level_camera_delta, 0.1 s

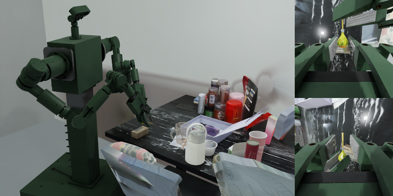R 13 759 1680, 42 84 35, -45 53 -72, 35. L -26 764 1716, 17 86 -47, -56 -31 -77, 26. Camera 854, 0 34 94, 100 0 0

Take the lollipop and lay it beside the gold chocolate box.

R501502501500500500502 L500500500500500500493
